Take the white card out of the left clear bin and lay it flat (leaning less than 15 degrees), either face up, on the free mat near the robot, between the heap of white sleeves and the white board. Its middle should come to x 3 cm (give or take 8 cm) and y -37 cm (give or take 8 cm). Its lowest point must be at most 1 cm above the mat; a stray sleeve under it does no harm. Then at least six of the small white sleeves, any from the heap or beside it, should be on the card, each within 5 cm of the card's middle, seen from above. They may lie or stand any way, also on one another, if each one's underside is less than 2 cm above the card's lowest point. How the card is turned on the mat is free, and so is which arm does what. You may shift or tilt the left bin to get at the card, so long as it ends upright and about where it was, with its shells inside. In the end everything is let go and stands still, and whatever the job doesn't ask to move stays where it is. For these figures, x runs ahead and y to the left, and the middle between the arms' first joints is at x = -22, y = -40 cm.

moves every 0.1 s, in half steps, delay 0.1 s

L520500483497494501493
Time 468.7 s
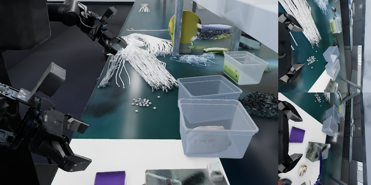C528 R474590347578559519522502403107e354528359 L482588507576559473467499406107e362531505

L540500467494490500493
L556494451490488497486e532528511
L557494449492486499490e539528517
L556496445492490499486
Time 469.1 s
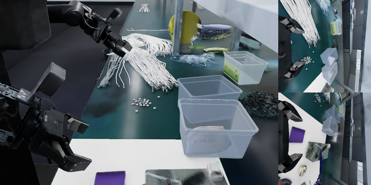C528 R474590347578559519522502403107e354528359 L491589501578559478477495403093e367536504

L560494446490488499491
L559496448490486499487e551538493
L560494446490488499491e552534500
L555500449492490499487
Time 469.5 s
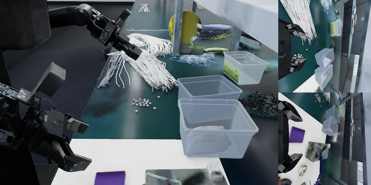C528 R474590347578559519522502403107e354528359 L502588491580557483487489402078e377543502

L559498448492488499491
L557498447491486501487e557532481
L559496448492488499491e558528490
L557500449494490500489
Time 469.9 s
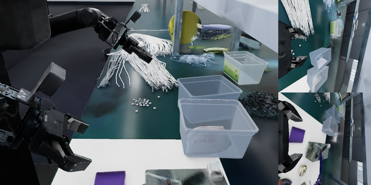C528 R474590347578559519522502403107e354528359 L514588482582556488497484401063e387549497

L557500447492488499493
L558498445492488499490e560520478
L557500447492490499493e561516488
L559500450494492500490
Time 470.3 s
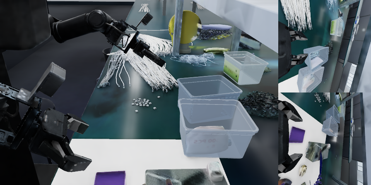C528 R474590347578559519522502403107e354528359 L525588472583556493506479403051e399553491

L559500450492490499493
L559498448492490499491e561508480
L557500449494490500494e564506496
L559500450496492499493
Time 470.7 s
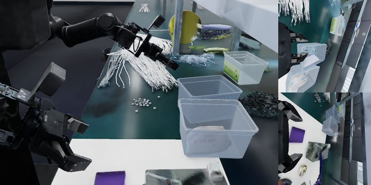C528 R474590347578559519522502403107e354528359 L536588462583556497514473405041e411555487

L557502449496492501495
L557502447494492500494e569498495
L559500448494494498495e572494498
L557502449496494499494
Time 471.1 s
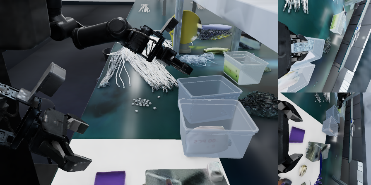C528 R474590347578559519522502403107e354528359 L548589453583556500520469407033e423555485

L554502452496494501500
L534500467e551490504
L532500475500498500500e545490504
L531504476500496500500
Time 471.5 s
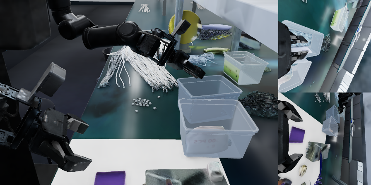C528 R474590347578559519522502403107e354528359 L556590446583556502524468409030e434553483

L531500470
L523500476498498499500
L518500483
L516502484500498500500e531488508
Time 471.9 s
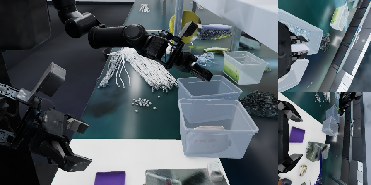C528 R474590347578559519522502403107e354528359 L561590442583556503526466409030e441551482

L514500488e532488513
L513500492
L509502492500498500500
L509502492
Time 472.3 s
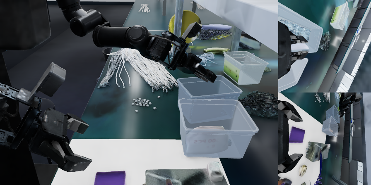C528 R474590347578559519522502403107e354528359 L563590440583556503527466410030e445549483

L509500490e527488515
L509500492e530486523
L507500498
hold
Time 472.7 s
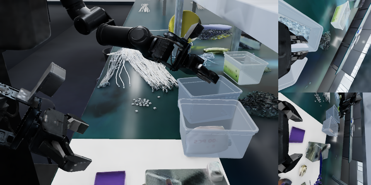C528 R474590347578559519522502403107e354528359 L564590438583556504528465410030e449547484

hold
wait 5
L515516499497504510500
L532532498494508519500
L538526500494508517500
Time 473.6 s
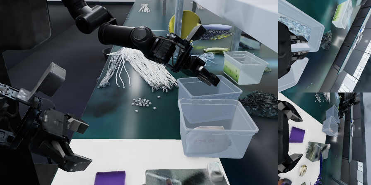C528 R474590347578559519522502403107e354528359 L567595438578562500527466410030e453545485

L532516498496508513500e553466505
L520520498498504508500e540474507
L517522506
L504526499
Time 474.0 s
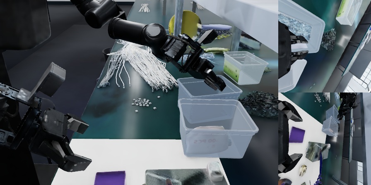C528 R474590347578559519522502403107e354528359 L572599438575567496526465410030e460541484

L501524496
L501514496
L499508497e512492508
L498506508501502498491e508494521
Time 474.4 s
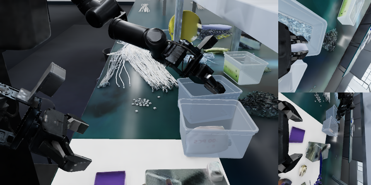C528 R474590347578559519522502403107e354528359 L571603438574567496527464411030e461540484

L496506524504502499491
L491508529500500500485
L489508528498502499489
L488512530500502500488
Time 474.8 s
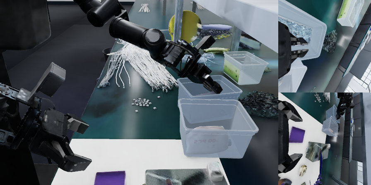C528 R474590347578559519522502403107e354528359 L570605444575566496526466410013e461540488

L491508527500500500493
L494504511500500500491
L497502501500500500495e504496512
Le506494508
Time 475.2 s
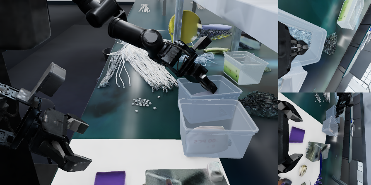C528 R474590347578559519522502403107e354528359 L569605447575566496527465410001e460541492

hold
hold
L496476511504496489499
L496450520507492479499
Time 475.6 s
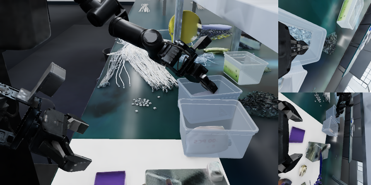C528 R474590347578559519522502403107e354528359 L570603448577564499527466410001e459541494

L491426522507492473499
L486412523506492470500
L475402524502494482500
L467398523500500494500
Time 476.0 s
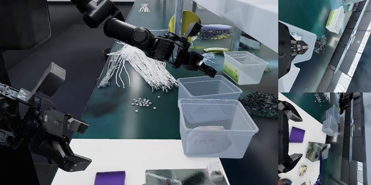C528 R474590347578559519522502403107e354528359 L567587454586550508527467410000e454543503

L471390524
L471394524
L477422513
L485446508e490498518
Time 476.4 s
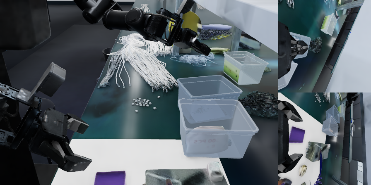C528 R474590347578559519522502403107e354528359 L561567460587549507526466410000e451541514

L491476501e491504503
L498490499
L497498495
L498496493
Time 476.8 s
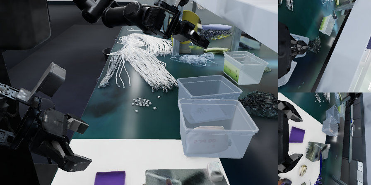C528 R474590347578559519522502403107e354528359 L560565461587549507526466410000e450541515

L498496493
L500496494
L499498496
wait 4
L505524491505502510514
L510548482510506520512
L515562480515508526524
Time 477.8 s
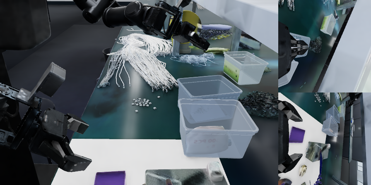C528 R474590347578559519522502403107e354528359 L561569458583555506526471408010e453540513

L517564480516508528517
L517566480516508528525
L516560482513506523517
L511536491510504516510
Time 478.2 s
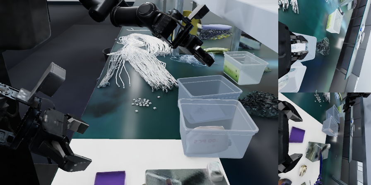C528 R474590347578559519522502403107e354528359 L563583454571569508524486404039e460537506

L509530490508504513517
L509534492508504513515
L508534490506504513510
L506526494507502511500
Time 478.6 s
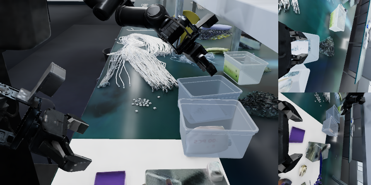C528 R474590347578559519522502403107e354528359 L565589451565575509522493403055e465535500

L506518496506502508500
L503514497504502508508
L504514499502502507508
L503514499503502505506
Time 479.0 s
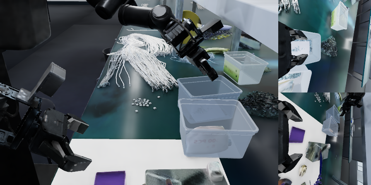C528 R474590347578559519522502403107e354528359 L566592450561579510521496402061e468533497

L503514499503500505500
L501514498503500505500
L503512499503502505500
L503510499
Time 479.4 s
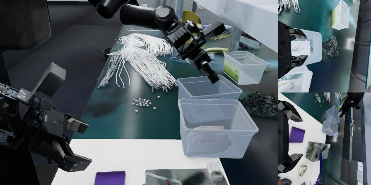C528 R474590347578559519522502403107e354528359 L566595449558581511520499402063e470532494

L502506501
Le508490502
Le507492504
L503500509
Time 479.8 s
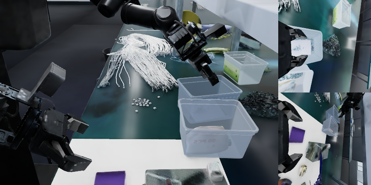C528 R474590347578559519522502403107e354528359 L566595448558581510519498402063e471531494

L501502509
L501502509
L500502506
hold
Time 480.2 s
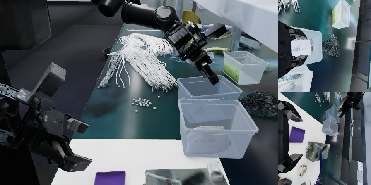C528 R474590347578559519522502403107e354528359 L566595449558581511520499402063e471530494

hold
hold
L497526503501500504500
L496552507500500506500
L494566506499500508500
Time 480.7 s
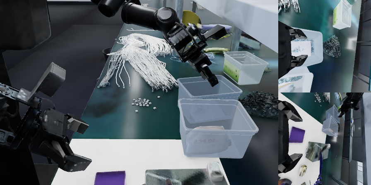C528 R474590347578559519522502403107e354528359 L566601451556582511520499402063e471530493

L494562506499500508500
L495540503
L498530499
L499530496497502501500
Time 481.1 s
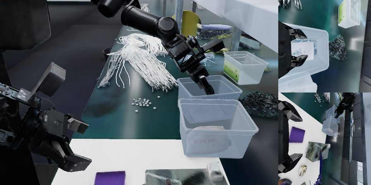C528 R474590347578559519522502403107e354528359 L565611452553584511520500402063e472530488

L497532497
L501524498
L499514496499500502500
L501510496
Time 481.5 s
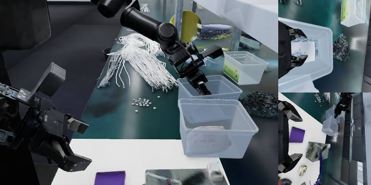C528 R474590347578559519522502403107e354528359 L564616452552585510520499402063e472530485

L502508494
L500510494
L502510494498500499500
L501510496
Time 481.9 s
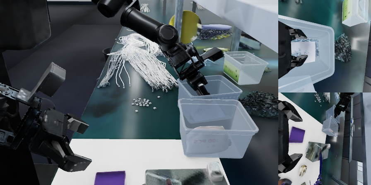C528 R474590347578559519522502403107e354528359 L565619452551585509520499402063e473529483

L501508496e506492496
L500506494498502499500
hold
hold
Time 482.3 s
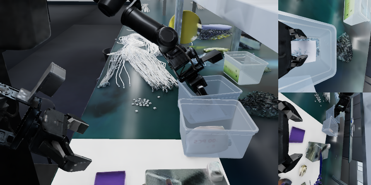C528 R474590347578559519522502403107e354528359 L564620452551585509520498402063e473528481

hold
hold
L501504496
L501508496
L499510497
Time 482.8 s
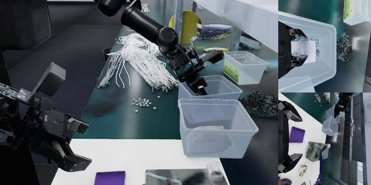C528 R474590347578559519522502403107e354528359 L565621452552585508520497402063e474527480

L501508498
L501510498498500499500
L501510496
L499510497
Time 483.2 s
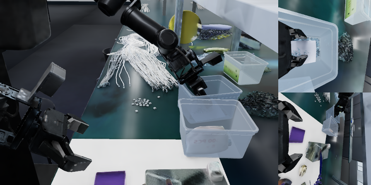C528 R474590347578559519522502403107e354528359 L565623452552585507520496402063e474527477

L499506496
L501504492
L502502488498502499500
L503500490
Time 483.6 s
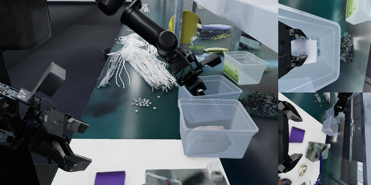C528 R474590347578559519522502403107e354528359 L565624451552585506520495402063e474526475

L504500493
L503500490
L502494492500500500500
L504490493498500499500
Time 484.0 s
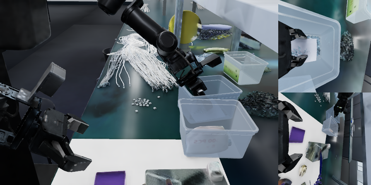C528 R474590347578559519522502403107e354528359 L565624450553585506520494402063e474526476

L502488492496500499500
L500492494
L497492495494502498493
L498490493494500498493e501504534
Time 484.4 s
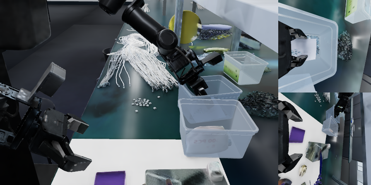C528 R474590347578559519522502403107e354528359 L566621449554584504520492402062e474526480

L498490493494500498494
L499490491
L499490489496502499494
L499490489496502499495
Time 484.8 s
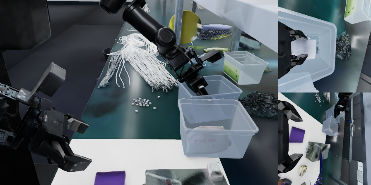C528 R474590347578559519522502403107e354528359 L566620450554584503520490403056e474527485

L499488489497500497500
L497490489
L497492491494502498492
L497490491492502498492
